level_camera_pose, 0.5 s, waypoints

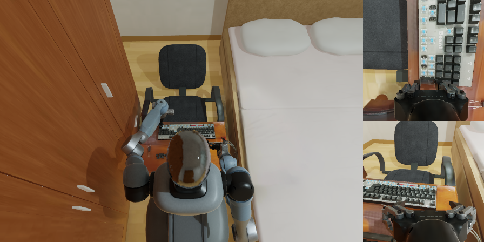R 215 1386 578, -14 60 79, 99 2 16, 104. L -184 1482 730, -11 99 1, 1 2 -100, 34. Camera 1526, -1 89 46, 100 1 0
R554847394486560579599502516104 L454871433489599501501502400034

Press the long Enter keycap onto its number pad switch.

L454871433489599501501501400048
